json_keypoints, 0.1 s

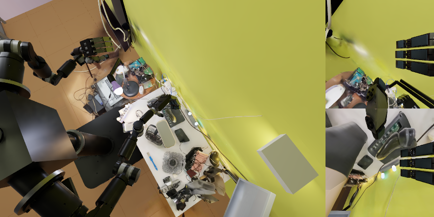R 561 -105 94, 3 -74 -67, -98 11 -16, 81, tips -111 -53 139, -135 -144 137, -110 -163 137, -85 -183 129. L 417 444 295, 78 2 -63, 63 0 78, 65, tips -112 58 136, -123 130 137, -98 150 137, -75 170 130. Camera 393 -329 1278, 13 22 -97, 85 -52 0
{"right": {"points": [557.0, -15.8, 174.9, 610.0, -110.2, 102.6, 511.3, -99.4, 86.3], "thumb": [-110.7, -53.2, 138.6], "index": [-135.4, -143.8, 136.6], "middle": [-109.7, -163.1, 136.6], "ring": [-85.3, -182.7, 129.4]}, "left": {"points": [323.6, 441.6, 370.9, 443.3, 443.9, 328.0, 389.9, 444.2, 262.3], "thumb": [-111.6, 58.0, 136.0], "index": [-122.7, 130.5, 137.4], "middle": [-98.5, 150.4, 136.6], "ring": [-75.1, 170.4, 129.8]}}

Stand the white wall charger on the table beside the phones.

{"right": {"points": [557.9, -17.1, 178.6, 609.9, -111.3, 105.8, 511.9, -99.8, 89.5], "thumb": [-110.7, -53.9, 138.2], "index": [-136.0, -144.5, 136.5], "middle": [-109.5, -162.8, 136.6], "ring": [-85.9, -183.5, 129.3]}, "left": {"points": [323.5, 441.5, 370.8, 443.0, 443.9, 327.6, 390.2, 444.3, 262.7], "thumb": [-111.5, 57.8, 136.1], "index": [-123.2, 131.1, 137.4], "middle": [-99.0, 151.0, 136.6], "ring": [-75.3, 170.7, 129.8]}}
